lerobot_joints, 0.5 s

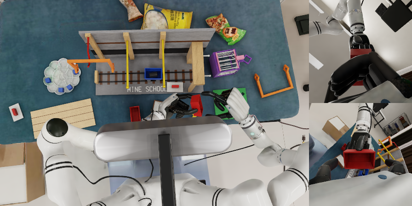R joints 18 -78 1 -78 -112 100 24, 299 -192 254, 9 93 -36, 68 21 71, 96, tips -2 75 139, -10 161 145, -18 70 92, -34 75 80, -51 77 69. L joints -73 -97 -22 -107 18 46 -38, 303 -162 238, -10 -92 37, 74 -32 -59, 41, tips -1 94 123, 17 130 147, 20 69 88, 37 74 78, 53 78 69. Camera 193 3 1127, 15 -1 -99, -10 -100 0
{"right_j1.pos": 17.7, "right_j2.pos": -78.3, "right_j3.pos": 0.5, "right_j4.pos": -78.0, "right_j5.pos": -112.3, "right_j6.pos": 100.2, "right_j7.pos": 24.2, "right_grip.pos": 91, "right_thumb_x.pos": -1.9, "right_thumb_y.pos": 75.3, "right_thumb_z.pos": 139.0, "right_index_x.pos": -10.1, "right_index_y.pos": 161.0, "right_index_z.pos": 145.1, "right_middle_x.pos": -17.9, "right_middle_y.pos": 69.6, "right_middle_z.pos": 92.3, "right_ring_x.pos": -34.3, "right_ring_y.pos": 74.5, "right_ring_z.pos": 80.4, "right_little_x.pos": -50.5, "right_little_y.pos": 76.9, "right_little_z.pos": 69.1, "left_j1.pos": -72.6, "left_j2.pos": -96.6, "left_j3.pos": -22.3, "left_j4.pos": -107.3, "left_j5.pos": 18.4, "left_j6.pos": 45.6, "left_j7.pos": -38.0, "left_grip.pos": 39, "left_thumb_x.pos": -0.5, "left_thumb_y.pos": 94.0, "left_thumb_z.pos": 122.9, "left_index_x.pos": 16.6, "left_index_y.pos": 130.4, "left_index_z.pos": 146.9, "left_middle_x.pos": 20.5, "left_middle_y.pos": 68.8, "left_middle_z.pos": 87.6, "left_ring_x.pos": 37.1, "left_ring_y.pos": 73.8, "left_ring_z.pos": 77.8, "left_little_x.pos": 53.2, "left_little_y.pos": 77.6, "left_little_z.pos": 69.3}

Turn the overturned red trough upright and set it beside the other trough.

{"right_j1.pos": 18.4, "right_j2.pos": -80.4, "right_j3.pos": 0.7, "right_j4.pos": -79.4, "right_j5.pos": -112.1, "right_j6.pos": 98.3, "right_j7.pos": 21.1, "right_grip.pos": 90, "right_thumb_x.pos": -1.9, "right_thumb_y.pos": 75.2, "right_thumb_z.pos": 139.0, "right_index_x.pos": -10.1, "right_index_y.pos": 161.1, "right_index_z.pos": 145.1, "right_middle_x.pos": -17.9, "right_middle_y.pos": 69.6, "right_middle_z.pos": 92.3, "right_ring_x.pos": -34.3, "right_ring_y.pos": 74.5, "right_ring_z.pos": 80.4, "right_little_x.pos": -50.5, "right_little_y.pos": 76.9, "right_little_z.pos": 69.1, "left_j1.pos": -72.7, "left_j2.pos": -96.6, "left_j3.pos": -22.3, "left_j4.pos": -107.3, "left_j5.pos": 18.4, "left_j6.pos": 45.6, "left_j7.pos": -38.0, "left_grip.pos": 0, "left_thumb_x.pos": -0.5, "left_thumb_y.pos": 93.8, "left_thumb_z.pos": 123.1, "left_index_x.pos": 16.6, "left_index_y.pos": 130.0, "left_index_z.pos": 146.8, "left_middle_x.pos": 20.5, "left_middle_y.pos": 68.8, "left_middle_z.pos": 87.6, "left_ring_x.pos": 37.1, "left_ring_y.pos": 73.8, "left_ring_z.pos": 77.8, "left_little_x.pos": 53.2, "left_little_y.pos": 77.6, "left_little_z.pos": 69.3}
